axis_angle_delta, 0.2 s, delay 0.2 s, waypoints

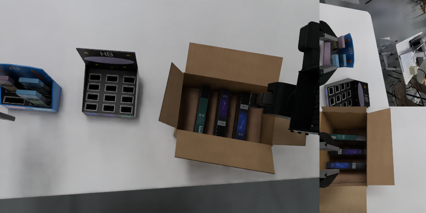R 480 -187 188, 22 14 -96, -16 -97 -18, 35. L 452 348 271, 77 -8 -64, -17 -98 -9, 45. Camera 326 28 803, 24 -1 -97, 0 -100 0

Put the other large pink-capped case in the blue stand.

right position: 0.1 0.5 -0.9; rotation: -0.97 0.23 -0.01 5.8; gripper: 3.4
left position: 0.8 3.3 -0.2; rotation: -0.51 0.63 0.58 5.8; gripper: 3.2
